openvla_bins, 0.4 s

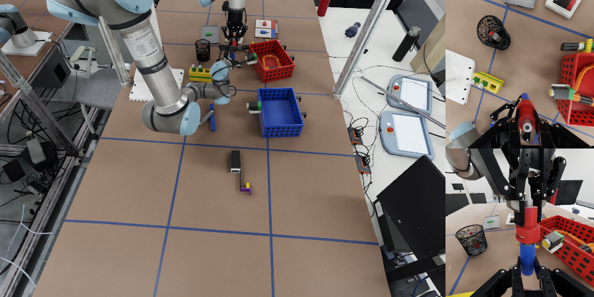R 50 -476 1440, 22 -43 87, 97 20 -15, 29. L 55 -548 1379, -5 72 69, 95 -17 25, 31. Camera 1014, 1 -58 -82

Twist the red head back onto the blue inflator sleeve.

128 128 128 128 128 128 0 128 134 134 128 128 128 0
